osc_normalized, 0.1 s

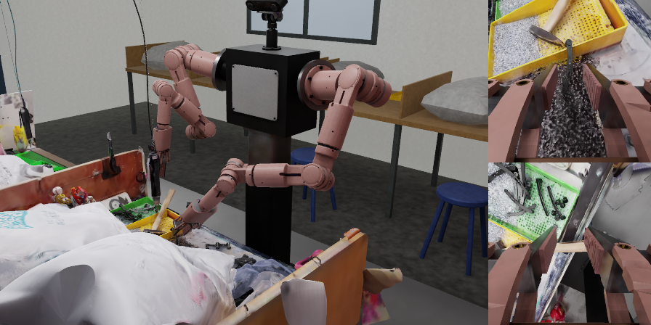R 298 -303 152, 13 -4 -99, -91 -41 -10, 33. L 424 -26 59, 1 -69 -72, -94 24 -24, 30. Base. Camera 1342 1167 852, -67 -65 -34, -70 72 0

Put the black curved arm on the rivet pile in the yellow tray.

[0.000, 0.000, 0.000, 0.000, 0.000, 0.000, 0.20, -0.013, -0.030, -0.041, -0.001, 0.005, -0.002, 0.26, 0.000, 0.000, 0.000]
